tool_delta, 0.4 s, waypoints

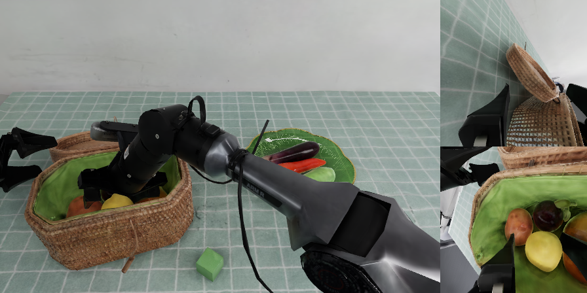R -189 432 332, -56 82 10, 76 47 44, 78. L -351 423 427, 57 45 69, 60 -80 2, 93. Camera 517, 1 68 74, 100 -1 0

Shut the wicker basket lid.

R519478443507509499501 L500501509500500500501
